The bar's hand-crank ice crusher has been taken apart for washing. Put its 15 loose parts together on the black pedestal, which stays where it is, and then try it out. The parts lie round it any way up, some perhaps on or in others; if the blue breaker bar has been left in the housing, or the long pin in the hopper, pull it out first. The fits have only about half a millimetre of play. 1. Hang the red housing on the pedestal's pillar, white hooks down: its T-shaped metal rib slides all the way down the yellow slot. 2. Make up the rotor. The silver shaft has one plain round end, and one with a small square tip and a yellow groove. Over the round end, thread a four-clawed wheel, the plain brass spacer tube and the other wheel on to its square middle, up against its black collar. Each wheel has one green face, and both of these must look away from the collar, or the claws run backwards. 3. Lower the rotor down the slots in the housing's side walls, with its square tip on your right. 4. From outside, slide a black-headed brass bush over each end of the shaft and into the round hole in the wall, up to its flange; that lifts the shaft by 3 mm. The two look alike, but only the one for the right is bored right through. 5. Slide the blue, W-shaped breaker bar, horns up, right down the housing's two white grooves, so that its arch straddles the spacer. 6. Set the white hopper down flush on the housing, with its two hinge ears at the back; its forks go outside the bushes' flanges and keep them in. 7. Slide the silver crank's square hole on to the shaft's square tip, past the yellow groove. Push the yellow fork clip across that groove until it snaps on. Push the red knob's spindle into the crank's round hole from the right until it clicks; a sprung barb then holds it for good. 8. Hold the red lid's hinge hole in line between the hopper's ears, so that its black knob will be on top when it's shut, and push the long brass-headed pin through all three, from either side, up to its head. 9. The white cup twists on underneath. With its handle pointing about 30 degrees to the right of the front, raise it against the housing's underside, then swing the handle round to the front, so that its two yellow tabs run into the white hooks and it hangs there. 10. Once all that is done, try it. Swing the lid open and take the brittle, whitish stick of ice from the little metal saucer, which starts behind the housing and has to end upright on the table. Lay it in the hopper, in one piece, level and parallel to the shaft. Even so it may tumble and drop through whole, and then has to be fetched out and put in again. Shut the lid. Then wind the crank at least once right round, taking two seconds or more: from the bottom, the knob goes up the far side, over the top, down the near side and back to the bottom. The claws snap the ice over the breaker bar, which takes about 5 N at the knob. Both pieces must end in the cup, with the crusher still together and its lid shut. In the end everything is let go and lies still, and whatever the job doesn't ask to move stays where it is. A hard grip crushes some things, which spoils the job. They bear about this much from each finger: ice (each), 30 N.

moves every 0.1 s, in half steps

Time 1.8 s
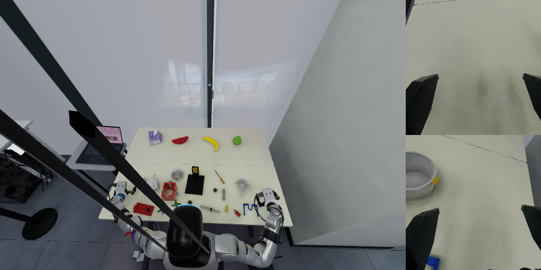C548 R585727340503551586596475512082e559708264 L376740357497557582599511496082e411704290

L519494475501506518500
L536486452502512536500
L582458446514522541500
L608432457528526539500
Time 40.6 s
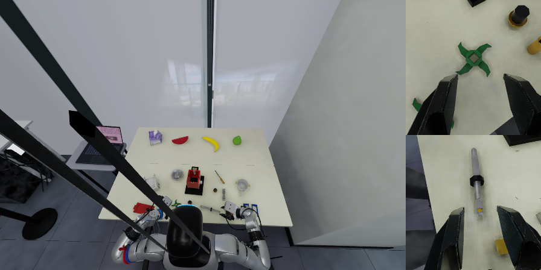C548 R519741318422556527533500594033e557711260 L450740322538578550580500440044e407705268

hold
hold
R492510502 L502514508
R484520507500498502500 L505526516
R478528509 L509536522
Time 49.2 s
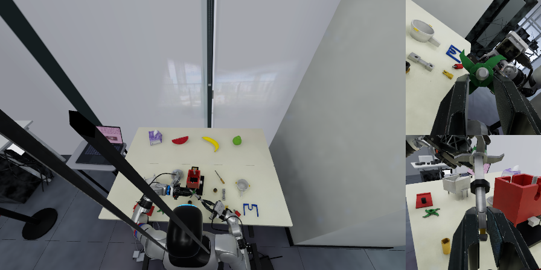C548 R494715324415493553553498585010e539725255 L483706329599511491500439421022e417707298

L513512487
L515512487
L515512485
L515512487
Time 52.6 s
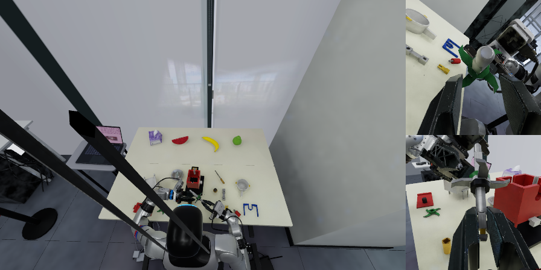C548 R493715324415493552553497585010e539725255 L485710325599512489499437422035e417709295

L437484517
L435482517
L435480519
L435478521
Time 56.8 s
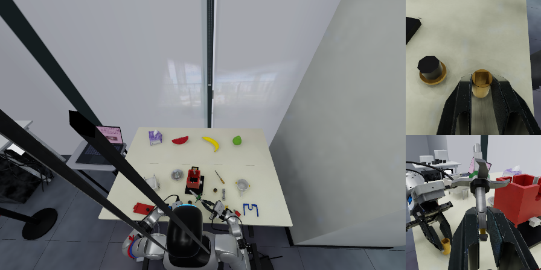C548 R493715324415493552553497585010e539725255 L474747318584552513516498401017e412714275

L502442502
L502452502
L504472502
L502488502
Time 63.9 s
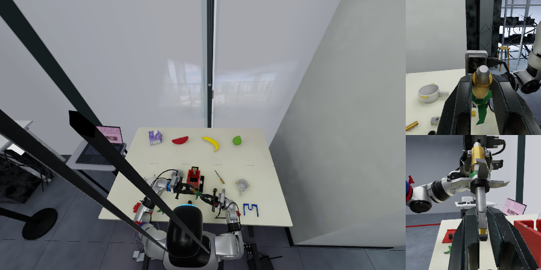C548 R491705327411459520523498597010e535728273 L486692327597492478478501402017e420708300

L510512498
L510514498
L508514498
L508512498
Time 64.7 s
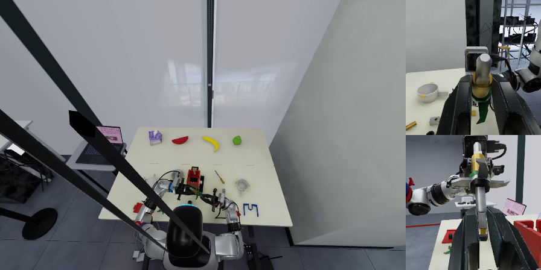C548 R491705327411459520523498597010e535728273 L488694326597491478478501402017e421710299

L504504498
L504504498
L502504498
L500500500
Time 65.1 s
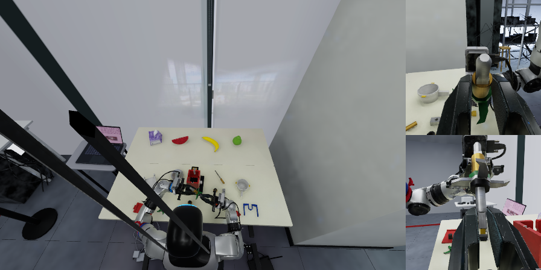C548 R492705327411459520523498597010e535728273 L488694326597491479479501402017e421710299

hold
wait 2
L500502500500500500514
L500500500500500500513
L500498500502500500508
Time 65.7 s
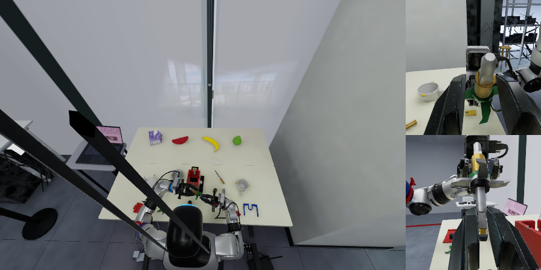C548 R491705327411459519522498598010e535728273 L488695327597492479479501402029e421710299

hold
hold
hold
L488498503
L476496505
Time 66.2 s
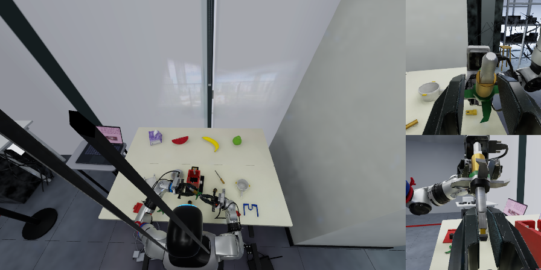C548 R491705327411459519522498598010e535728273 L487695327598492480480501402030e420710299

L458492508
L446488508
L438484511
L436482511
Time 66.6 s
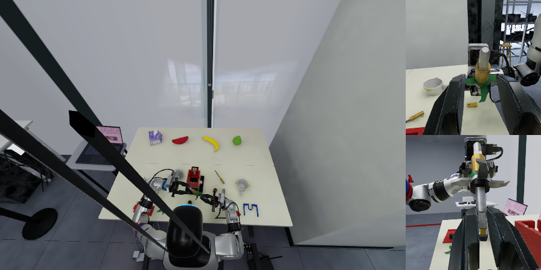C548 R491705327411459519522498597010e535728273 L478693329598493480480501402030e417707298

L436480511
L438476511
L457500518510488508514
L475526527521476517514
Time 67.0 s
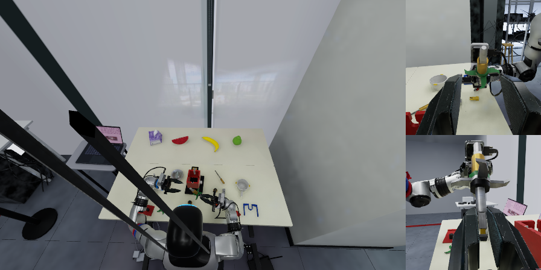C548 R491705327411459519522498597010e535728273 L470692332599496483484503401039e415704297

L480552535533464531507
L478562541542458538500e475486469
L470560543550458544500e472482465
L468556539552462546500
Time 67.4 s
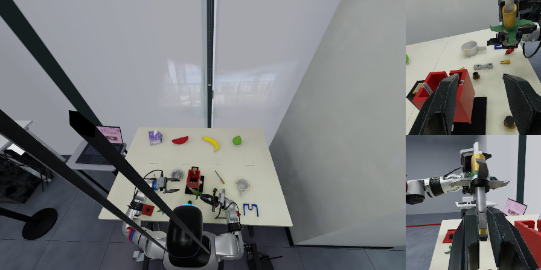C548 R491705327411459519522498597010e535728273 L465703339597521510504526404043e411702291

L464550536554466544500
L457540534556468546500
L455528530558472547500
L455522524560478549500
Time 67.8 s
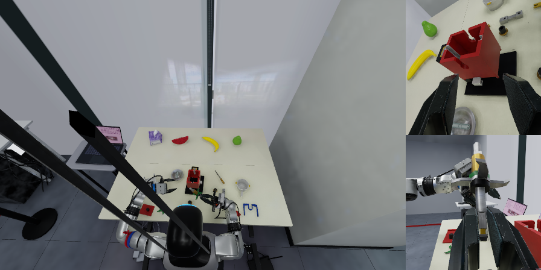C548 R491705327411459519522498597010e535728273 L457712345584539537509557419043e408700285

L459514516560484551500
L460508512560490553500
L464504506561496555500
L468504501559500555500
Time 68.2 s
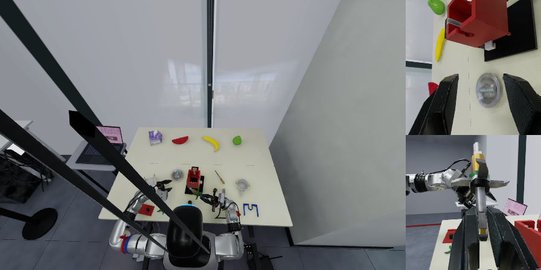C548 R491705327411459519522498597010e535728273 L449716347567548557490582443043e405696278

L474504493557508558500
L477502487555512560500
L483506481551520564500
L485510477547524564500
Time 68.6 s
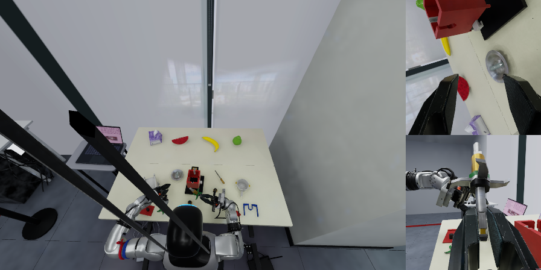C548 R491705327411459519522498597010e535728273 L445718344555551566456585471043e404694272

L487520471539530566500
L484530465533532567500
L482538459525536569500
L478546453519536569500
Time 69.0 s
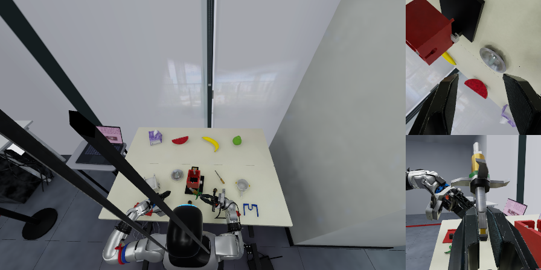C548 R491705327411459519522498597010e535728273 L443723338547559566422563498043e404694267

L470552447511538570500
L462556446505538568500
L447558442497538570500
L439558439493536570500
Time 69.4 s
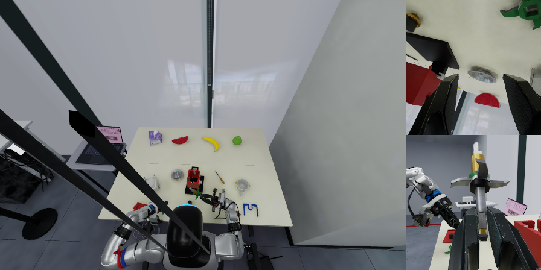C548 R491705327411459519522498597010e535728273 L437733328534575557406527521043e404694263

L435548443489530565500
L436540449489524557500
L457524470492514536500
L475510485495506518500
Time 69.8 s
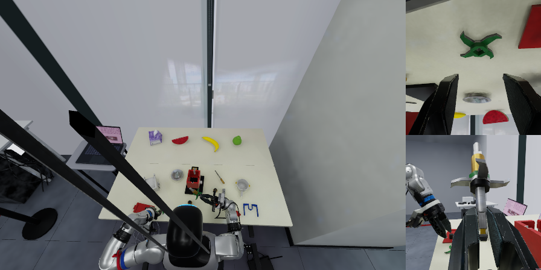C548 R491705327411459519522498597010e535728273 L429738321519585550406501533043e404692261

L490504494496500504500
L494504496
L494506496
L494506494
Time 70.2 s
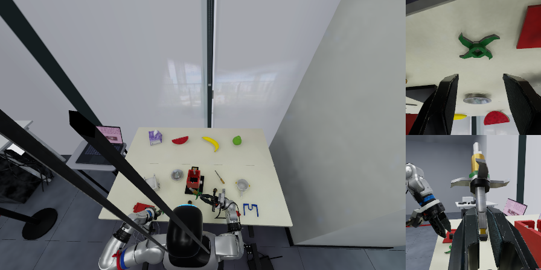C548 R491705327411459519522498597010e535728273 L429738320518585549406501534043e404692261

L496504496
hold
hold
hold
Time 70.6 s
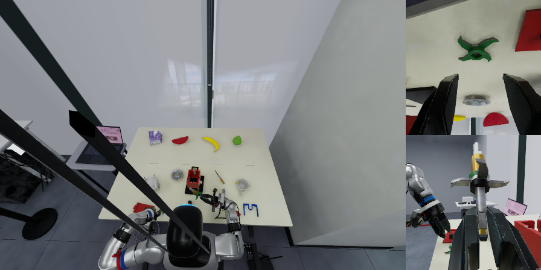C548 R491705327411459519522498597010e535728273 L428738320518586548406501533043e404692261

hold
L502514506
L506526510
L509536512
L507538512
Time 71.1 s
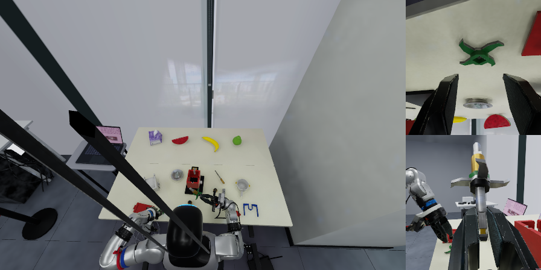C548 R491705327411459519522498597010e535728273 L430742322519585549406502533043e404693263

L507536512
L504532510500498502500
L504528508
L502524508
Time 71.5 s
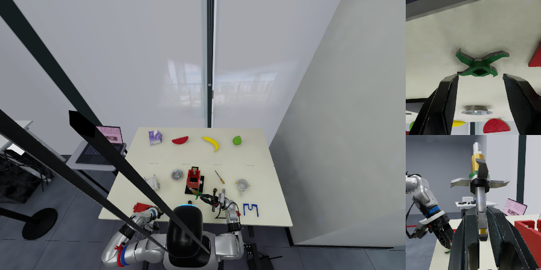C548 R491705327411459519522498597010e535728273 L431747324518585549405501532043e404695265

L502518506
L502514504
L502508502
L502504502
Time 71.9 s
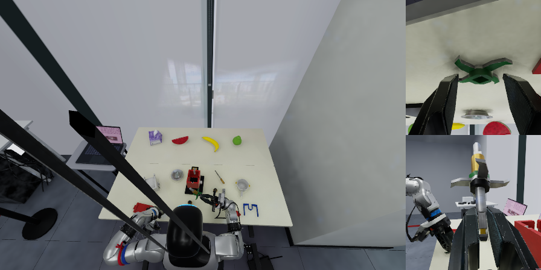C548 R491705327411459519522498597010e535728273 L431749325517586548405501532043e404696266

L502502502500500500460
L502500504502500500460
L500498502502500500471
L500500502500500502479e498492502
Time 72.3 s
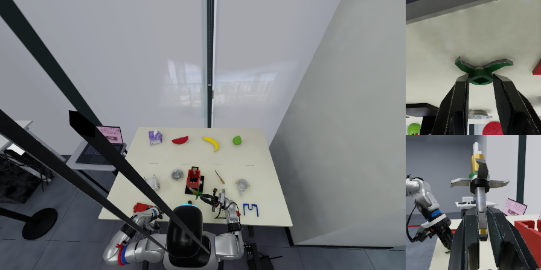C548 R491705327411459519522498597010e535728273 L431749325517586549405501532022e404696267

L502500500500500502479
L502500500500500500479
L504492498
L502486498
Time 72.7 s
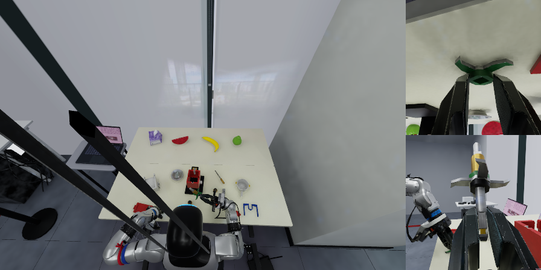C548 R491705327411459519522498597010e535728273 L430749325516586549405500531022e404695267

L502464500
L502446502
L502456502
L504476504
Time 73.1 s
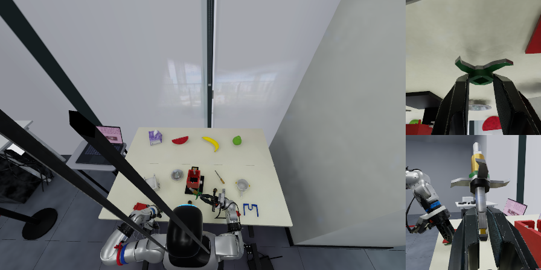C548 R491705327411459519522498597010e535728273 L431743325517586549405501532022e404691267

L502492504
hold
hold
hold
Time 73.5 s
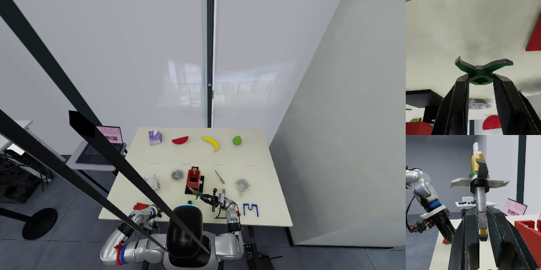C548 R491705327411459519522498597010e535728273 L431742325517586549405501532022e404691267

hold
hold
L494490502497510486490
L488482503493520470490
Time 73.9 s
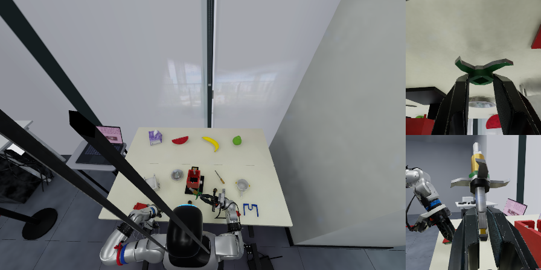C548 R491705327411459519522498597010e535728273 L432741325524585547407507536022e404690267

L480470505488532458490
L482460507488538450490
L492444506490544448490
L504436504490544446490e508430554
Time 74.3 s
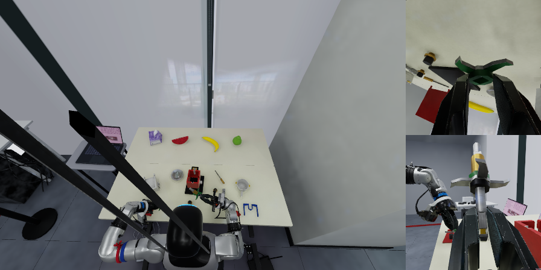C548 R491705327411459519522498597010e535728273 L431733326558576530425535556022e404684271

L526418503490546446490e530386581
L542402506492544444490
L559388511498536448490
L567380517504528454490
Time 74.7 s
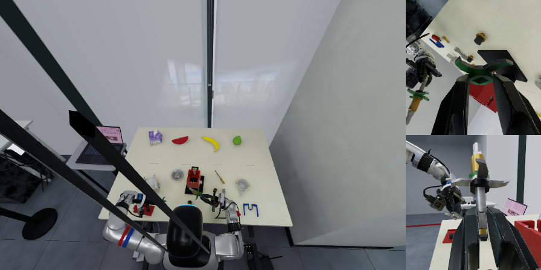C548 R491705327411459519522498597010e535728273 L440718326582557506456557569022e411668284

L579376516508524466490
L583386514507518476490
L589394510509512484490e510480498
L594400508512506489490e506486498
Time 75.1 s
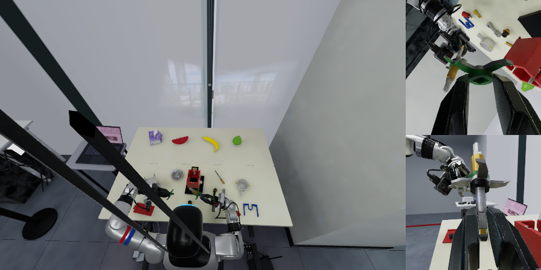C548 R491705327411459519522498597010e535728273 L455698329589546499471558576022e414663286

L601406510520496497490
L609410509524490501490
L598430506522482509490
L586444502523476513490
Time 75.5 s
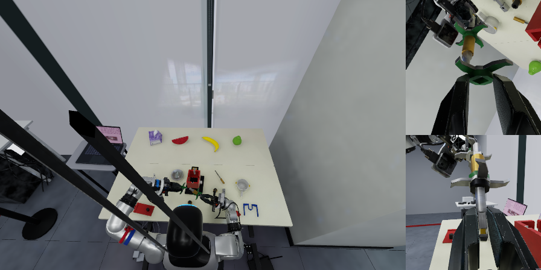C548 R491705327411459519522498597010e535728273 L472686331586549512463546580022e415662286

L550460498516484509490
L524474495508494502490
L504484500
L500490502
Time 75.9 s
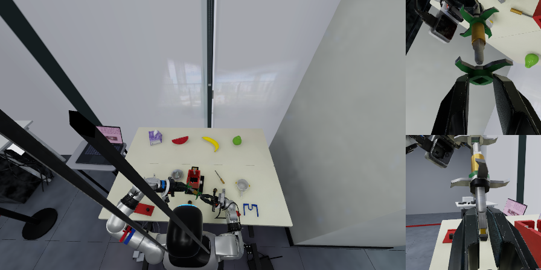C548 R491705327411459519522498597010e535728273 L477683330584552518458541581022e416662287

L498492504
L498492504
L496494504
L496494504
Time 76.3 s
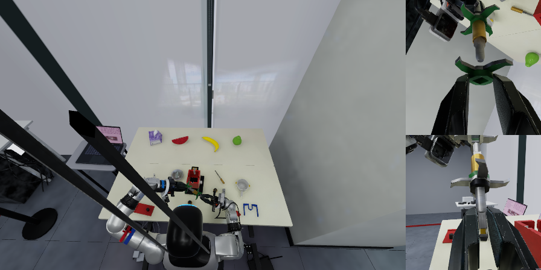C548 R491705327411459519522498597010e535728273 L477682331584551518458541581022e416662287

L498498502
hold
hold
hold
L504504500
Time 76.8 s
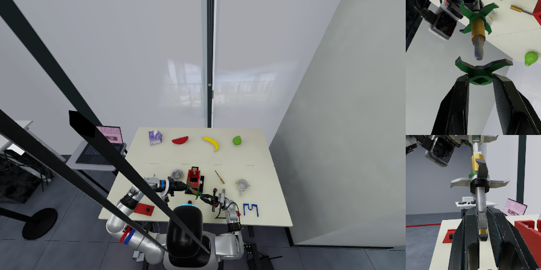C548 R491705327411459519522498597010e535728273 L477682331584551519457541581022e415662287

L508510498500500498490
L508510498
L510512496500502496490
L508514498
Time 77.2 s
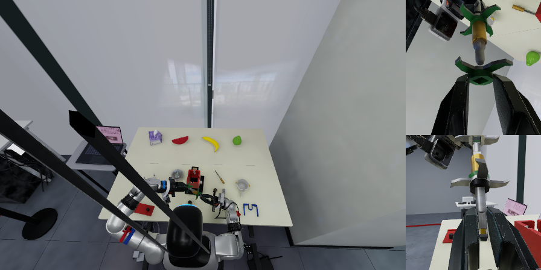C548 R491705327411459519522498597010e535728273 L478684331585549519458542581022e415662287

L506510498
L506510498
L506510498
L508514498500500500509
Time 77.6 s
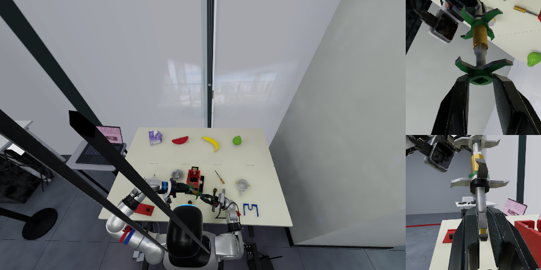C548 R491705327411459519522498597010e535728273 L479685330585549518459542581022e415663287

L508514498
L510516498500502500500
L510514498502506498500
L508510498
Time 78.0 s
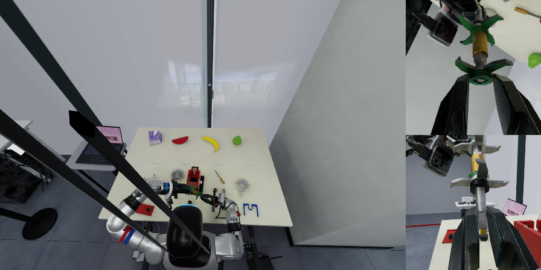C548 R491705327411459520523498597010e535728273 L481687330586548518460542582022e415663287

L508510498504506500500
L508514496504506500500
L508512496502506500500
L506508496500502502500
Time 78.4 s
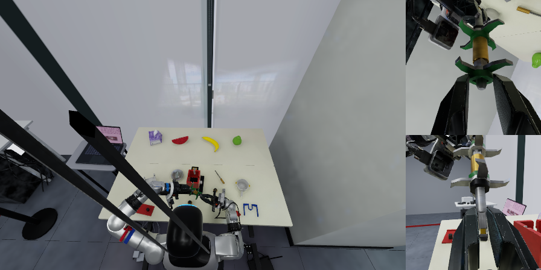C548 R491705327411459520523498597010e535728273 L482689330587547517462540583022e415664288

L504506496496496502500
L504506496494492502500e496508502
L504506496492492502500e496508502
L504502496494492502500
